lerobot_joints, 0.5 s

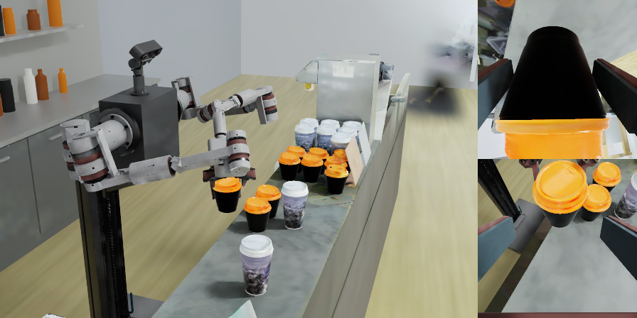R joints 6 42 10 -62 137 109 -88, 470 -351 243, -32 67 -67, 90 44 0, 77. L joints -14 103 -2 -91 -70 57 129, 427 -251 156, 33 -62 -71, 89 46 1, 70. Camera 983 -1679 837, -32 88 -34, 94 34 0
{"right_j1.pos": 6.1, "right_j2.pos": 41.6, "right_j3.pos": 10.1, "right_j4.pos": -61.8, "right_j5.pos": 136.5, "right_j6.pos": 109.2, "right_j7.pos": -87.6, "right_grip.pos": 98, "left_j1.pos": -14.1, "left_j2.pos": 102.8, "left_j3.pos": -2.2, "left_j4.pos": -90.8, "left_j5.pos": -70.0, "left_j6.pos": 57.4, "left_j7.pos": 128.7, "left_grip.pos": 90}

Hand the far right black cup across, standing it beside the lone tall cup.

{"right_j1.pos": 6.1, "right_j2.pos": 41.6, "right_j3.pos": 10.1, "right_j4.pos": -61.8, "right_j5.pos": 136.5, "right_j6.pos": 109.2, "right_j7.pos": -87.6, "right_grip.pos": 100, "left_j1.pos": -14.7, "left_j2.pos": 103.8, "left_j3.pos": -1.7, "left_j4.pos": -89.2, "left_j5.pos": -71.4, "left_j6.pos": 55.7, "left_j7.pos": 130.5, "left_grip.pos": 86}
